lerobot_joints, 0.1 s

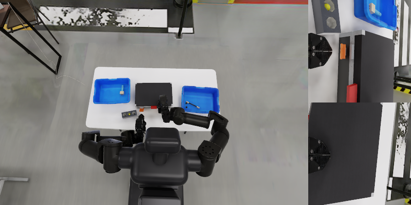R joints -53 -37 86 -115 -92 10 -68, 443 -8 111, 67 14 -73, 21 -98 0, 0. L joints -26 54 -92 -123 55 -15 76, 322 145 66, 82 5 -58, 6 -100 0, 0. Camera 26 19 1330, 31 2 -95, 5 -100 0
{"right_j1.pos": -52.9, "right_j2.pos": -36.9, "right_j3.pos": 85.7, "right_j4.pos": -114.8, "right_j5.pos": -91.9, "right_j6.pos": 10.5, "right_j7.pos": -68.2, "right_grip.pos": 0, "left_j1.pos": -26.2, "left_j2.pos": 53.9, "left_j3.pos": -92.2, "left_j4.pos": -123.1, "left_j5.pos": 55.5, "left_j6.pos": -14.8, "left_j7.pos": 75.8, "left_grip.pos": 0}

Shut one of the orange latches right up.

{"right_j1.pos": -52.7, "right_j2.pos": -36.9, "right_j3.pos": 86.0, "right_j4.pos": -114.2, "right_j5.pos": -92.3, "right_j6.pos": 10.9, "right_j7.pos": -68.0, "right_grip.pos": 0, "left_j1.pos": -26.9, "left_j2.pos": 54.0, "left_j3.pos": -91.7, "left_j4.pos": -122.9, "left_j5.pos": 56.6, "left_j6.pos": -14.4, "left_j7.pos": 75.2, "left_grip.pos": 0}
